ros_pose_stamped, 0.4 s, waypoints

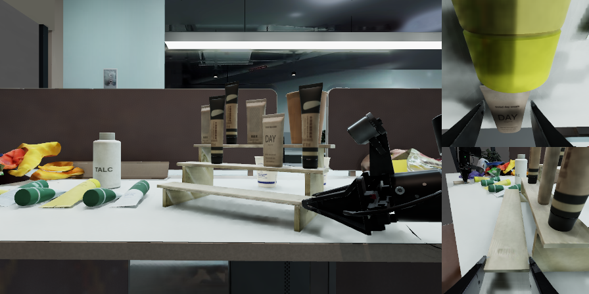R 317 -134 39, 54 83 -17, 84 -55 -1, 49. L 361 504 19, -26 -1 -97, 0 -100 1, 49. Camera -38 -5 116, 100 2 0, 2 -100 0
right_pose: {position: {x: 0.3171, y: -0.1344, z: 0.0390}, orientation: {x: -0.673, y: -0.361, z: -0.566, w: 0.310}}
right_gripper: {position: 0.0488}
left_pose: {position: {x: 0.3610, y: 0.5037, z: 0.0190}, orientation: {x: 0.991, y: -0.002, z: -0.132, w: 0.003}}
left_gripper: {position: 0.0490}

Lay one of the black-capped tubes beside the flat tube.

right_pose: {position: {x: 0.3173, y: -0.1343, z: 0.0391}, orientation: {x: -0.674, y: -0.359, z: -0.567, w: 0.307}}
right_gripper: {position: 0.0417}
left_pose: {position: {x: 0.3634, y: 0.4860, z: 0.0580}, orientation: {x: 0.992, y: -0.003, z: -0.130, w: 0.003}}
left_gripper: {position: 0.0491}
